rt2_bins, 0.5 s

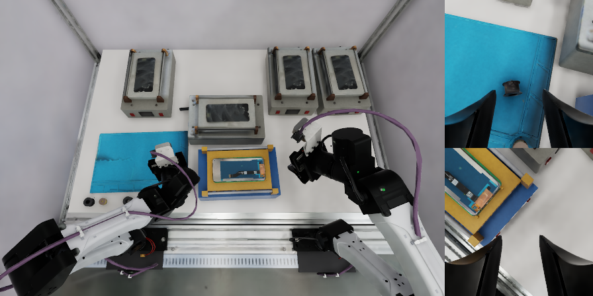R 214 -185 194, 50 49 -71, 70 -71 0, 45. L 254 200 70, 88 24 -40, 28 -96 3, 54. Camera 20 24 844, 34 0 -94, 0 -100 0

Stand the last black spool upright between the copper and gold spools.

0 128 128 128 128 128 128 117 126 126 128 128 128 131 90
